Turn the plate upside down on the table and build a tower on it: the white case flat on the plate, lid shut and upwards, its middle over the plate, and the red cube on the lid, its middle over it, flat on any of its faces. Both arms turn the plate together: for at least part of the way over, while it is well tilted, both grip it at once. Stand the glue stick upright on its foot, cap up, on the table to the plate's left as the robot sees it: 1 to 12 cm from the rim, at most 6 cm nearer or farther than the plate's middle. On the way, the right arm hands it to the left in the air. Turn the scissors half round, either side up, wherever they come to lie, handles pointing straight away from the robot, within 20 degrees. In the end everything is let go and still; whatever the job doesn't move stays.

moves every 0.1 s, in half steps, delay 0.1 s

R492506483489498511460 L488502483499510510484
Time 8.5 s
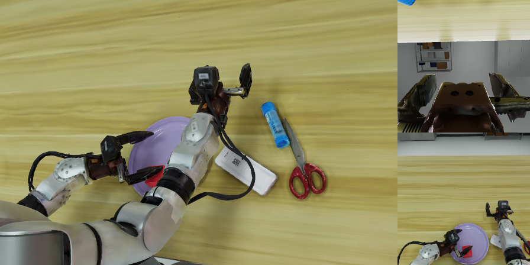C554 R445657377523520595403498524080e419632291 L399673345589534530468500595080e336635297

R482514464477496522460 L476502465496520522484
R475512455472494531460 L467500454495526528491
R471506456472492535479 L469496452495528530500
R471508454470492535491 L479502457495526528500
R475510455472494531500 L488506462495522524500
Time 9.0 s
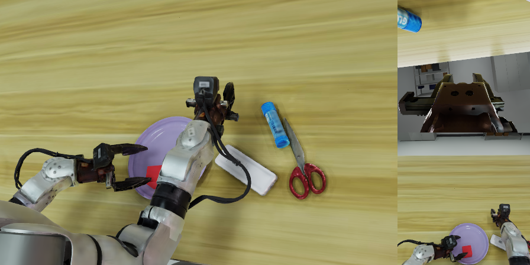C554 R440662368513542590403485521027e419634284 L393673337585550514484500599065e331635295

R484506466479496524500 L493508475498514516500
R494502481490498513500 L504512486499508508500
R501500492495500506500 L513514495500504504500
R502500496 L516518498
R504500498 L514516498500502504500
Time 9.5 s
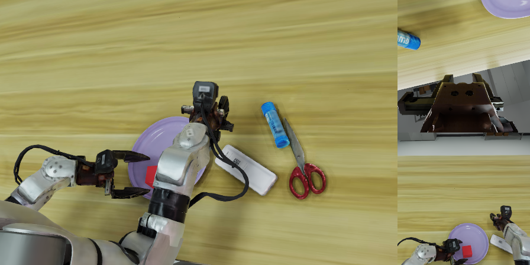C554 R437663363506552585405477521026e419634282 L394676333582557506492501600065e331634296

R504498498 L512514499
R504498498 L512512499
R504498498 L512512499502502502500
L512512501
L508508501
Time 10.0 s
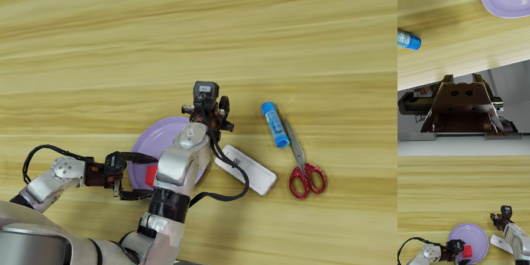C554 R438663363507551585405477521026e419634282 L397678333581558505492501600065e333635297

L504504500
hold
hold
hold
R494506485491498509500 L502498502500500500460
R485510470482496518500 L500498502500500500460
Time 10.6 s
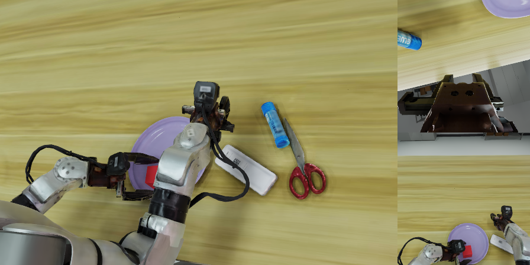C554 R438663363507552585405477522026e419634282 L398679333581558505493501600058e334635298

R480514460477494526500 L500500500500500500460
R477514457475494527500 L498500500500500500464
R477516455473494527500 L498500500500500500464
R475516455473494529500 L500500500500500500464
R477514455473494527500 L496480504500494500490
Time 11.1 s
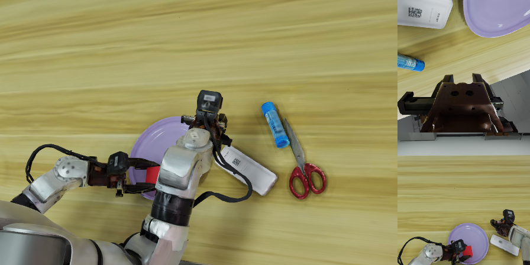C554 R434666354493566575410464524026e421634281 L398679333581558505493500600037e334635297

R475512455475494527500 L493460509500488500490
R477512457475494527500 L481440526500478500490
R478512459475496527500 L469434541500470500490
R485510470482496520500 L472450535500476500490
R483514470482496518500 L463470544500476500490
